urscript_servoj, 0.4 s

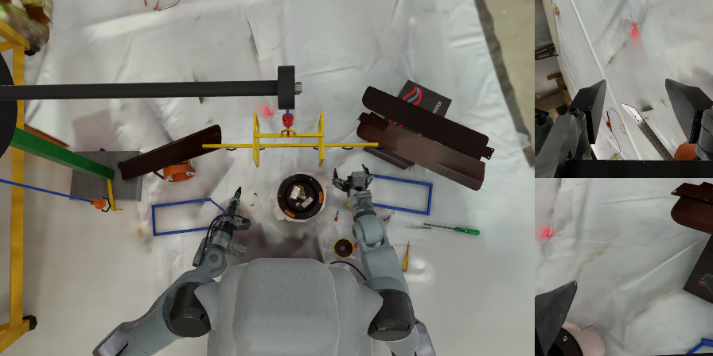R joints -91 68 23 115 21 -26 8, 429 -220 249, 82 10 -56, 12 -99 0, 101. L joints 104 -45 -9 -120 75 24 5, 329 189 255, 86 -20 -48, -41 31 -86, 49. Camera 127 -7 1591, 19 7 -98, 1 -100 -6
servoj([-1.5882, 1.1930, 0.4047, 2.0093, 0.3657, -0.4495, 0.1437]) # right
rq_move(0) # right
servoj([1.8223, -0.7845, -0.1564, -2.0957, 1.3072, 0.4220, 0.0848]) # left
rq_move(132) # left

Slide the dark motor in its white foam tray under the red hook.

servoj([1.8651, -0.7546, -0.1960, -2.0771, 1.2951, 0.4367, 0.1486]) # left
rq_move(141) # left
